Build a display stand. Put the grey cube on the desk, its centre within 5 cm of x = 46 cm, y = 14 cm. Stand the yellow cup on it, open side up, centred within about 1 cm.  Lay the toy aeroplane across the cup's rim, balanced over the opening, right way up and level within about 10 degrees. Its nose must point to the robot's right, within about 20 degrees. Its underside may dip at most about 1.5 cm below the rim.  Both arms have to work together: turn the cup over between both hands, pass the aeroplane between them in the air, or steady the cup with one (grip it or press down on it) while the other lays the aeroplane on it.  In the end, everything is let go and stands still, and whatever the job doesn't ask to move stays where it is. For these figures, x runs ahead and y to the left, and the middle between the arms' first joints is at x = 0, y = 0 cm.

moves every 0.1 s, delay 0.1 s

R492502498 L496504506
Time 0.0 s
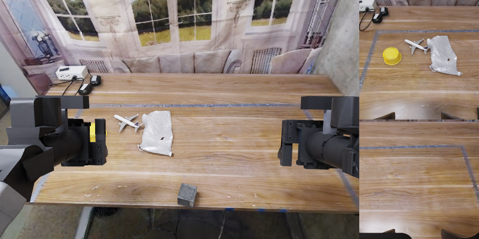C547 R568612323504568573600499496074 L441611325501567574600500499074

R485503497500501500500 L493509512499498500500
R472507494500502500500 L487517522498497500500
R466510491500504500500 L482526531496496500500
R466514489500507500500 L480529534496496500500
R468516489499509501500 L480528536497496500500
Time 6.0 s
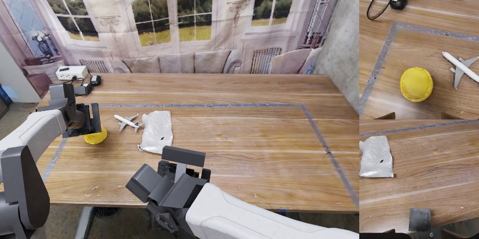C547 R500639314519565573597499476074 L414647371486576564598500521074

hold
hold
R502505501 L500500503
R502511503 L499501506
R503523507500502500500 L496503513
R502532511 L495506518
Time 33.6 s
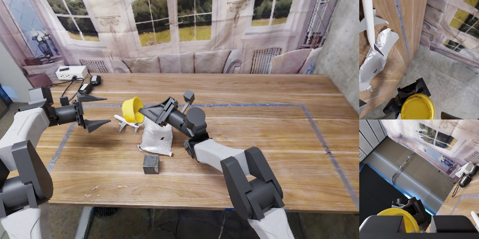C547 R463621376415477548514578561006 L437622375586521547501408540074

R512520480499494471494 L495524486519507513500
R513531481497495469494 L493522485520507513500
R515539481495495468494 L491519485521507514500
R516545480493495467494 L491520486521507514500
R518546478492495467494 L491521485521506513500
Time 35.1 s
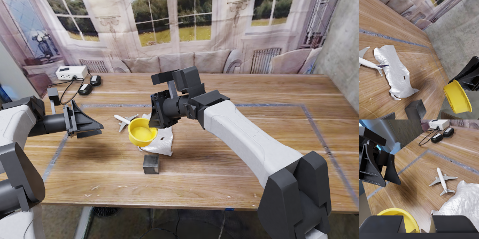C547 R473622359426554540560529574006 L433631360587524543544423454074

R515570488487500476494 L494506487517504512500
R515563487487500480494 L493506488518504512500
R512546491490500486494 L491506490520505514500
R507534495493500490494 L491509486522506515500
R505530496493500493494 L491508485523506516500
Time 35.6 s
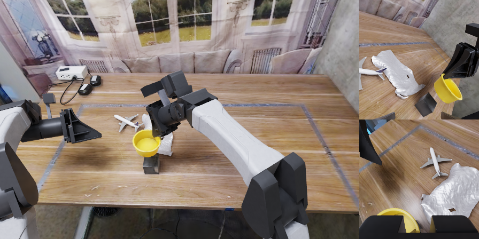C547 R476633357437569536565521573006 L431632356587524543548443433074

R503530495493500494494 L491508484523507517500
R502533495492500495494 L491508484523507517500
R502535494492500495494 L491508486521506517500
R502534495492500495494 L492509487516505514500
R502534495492500495494 L492509488515504513500
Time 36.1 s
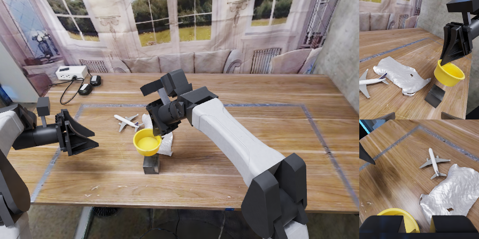C547 R476632357438569537565520574006 L430632351587524544549472418074

R502534495492500495494 L492509489515504513500
R502534495492500495494 L493510488513504513500
R502534495492500495494 L492509491512504512500
R502531495493500495494 L492508492511503511500
R502521496495500497494 L494508492506502508500
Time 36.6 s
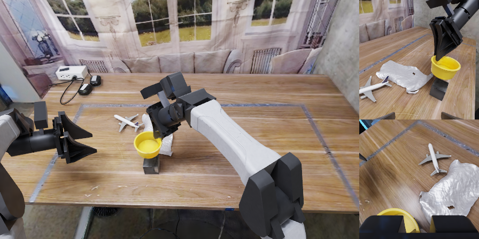C547 R477638357440573533566521572006 L429633349586525544547493412074

R500507497 L495508493502501506500
R499497499 L495507495500501505500
R499496500 L496507495499500505500
R499496500 L496507495498500504500
R499496500 L496507495498500504500
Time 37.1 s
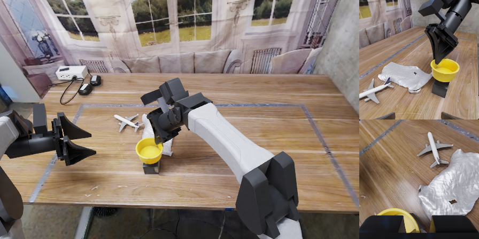C547 R477641356441575531566522572006 L428633349586525544546498411074

R499496500 L496507495497500503500
R499496500 L496507495497500503500
R499496500 L496507495497500503500
R499496500 L496507495497500503500
R499496500 L495507496497500503500
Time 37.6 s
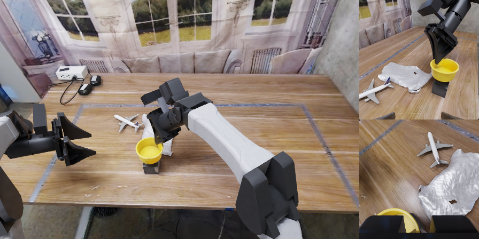C547 R477641356441575531566522572006 L429633349586525544546499411074

R499496500 L495507496497499503500
R499496500 L495507496497499503500
R499496500 L495507496497499503500
R499496500 L495507496497499503500
R499496500 L495507496497499503500
R499495501 L495507496497499503500
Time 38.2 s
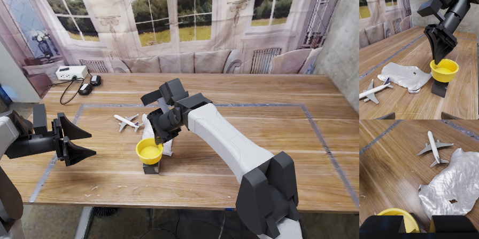C547 R477642356441575531566522572006 L429633349586525544546499411074

R499494501 L495507496497499503500
R498494501 L495507496497499503500
R498494501 L496506496497500503500
R498494501 L497504497498500502500
R499494501 L499502498
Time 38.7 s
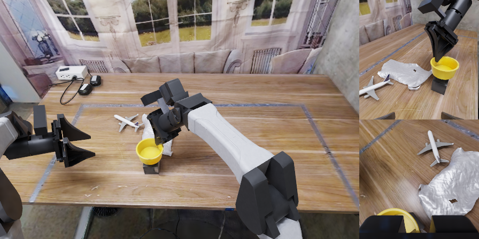C547 R477642356441575531566522572006 L427635348585528544546498411074

R499494501
R499494501
R499493502
R499493502
R498495501503500501494
R497497501504500501494
R497501500505500501494
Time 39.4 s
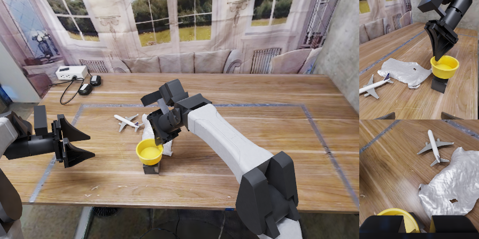C547 R477646355442576529566522572006 L427635348585528544546498411074

R496498502507500502494
R496488505509500503494
R496488506508500503494
R496490507507500503494
R497493506506500502494
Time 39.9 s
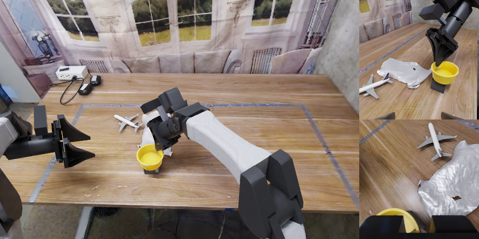C547 R477648354442575532566520573006 L427635347585528544546497411074

R498495505505500502494
R499498504504500501494
R499500503
hold
hold
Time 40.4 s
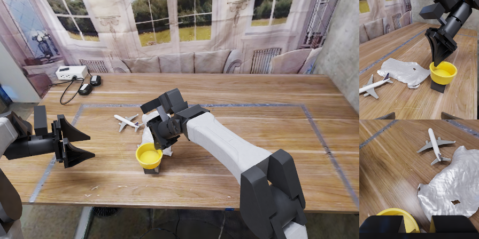C547 R476648355441573534565519573006 L427635348585528544546498411074

hold
hold
hold
hold
hold
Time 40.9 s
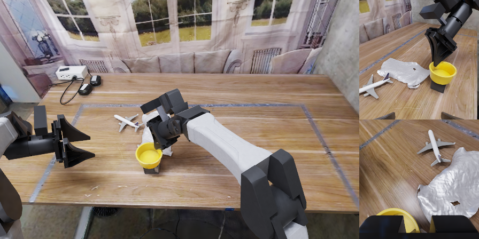C547 R476648356440572535565519573006 L427635348585528544546498411074

R501500499500500500538
R501500499500500500538
R501499499499500500533
R499494501500500501511
R499492502
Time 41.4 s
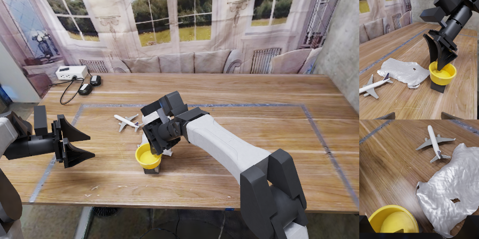C547 R477650355442574534566518573044 L427635348585528544546498411074

R498492502
R499492502
R498492502
R499488502 L501500503499498500500
R500484503 L501500505498496499500
R501474505 L504502510495490497495
R502466506 L507502515493485496495
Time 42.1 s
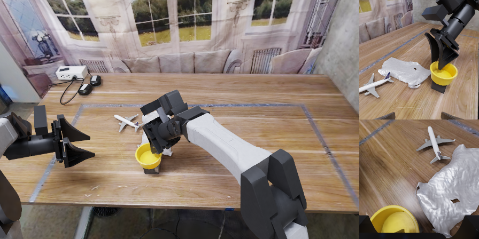C547 R476645356441573535566517573044 L428636347583529547551493414069

R504462506 L508502522492480495493
R506466504 L507499532492477495500
R511479499496499499500 L506498538493475495493
R516490495494498497500 L504498539492473494500
R523498492496494497500 L503497537492472493493
